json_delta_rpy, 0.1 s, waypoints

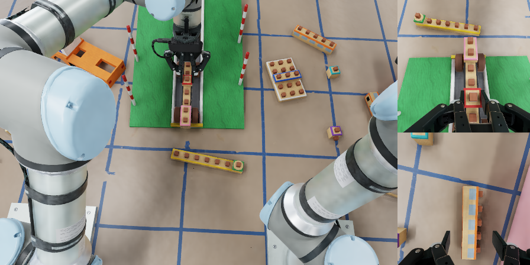R 464 -632 79, 1 0 -100, 20 -98 0, 71. L 507 7 114, -42 -1 -91, -2 100 0, 31. Camera -4 -44 900, 39 1 -92, 5 -100 1

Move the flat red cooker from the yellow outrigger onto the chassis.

{"right": {"position": {"x": 1.3, "y": -3.5, "z": -3.0}}, "left": {"position": {"x": 0.1, "y": 0.1, "z": 0.2}, "rotation": {"roll": 0.0, "pitch": 0.0, "yaw": 0.1}, "grip": 0.00}}
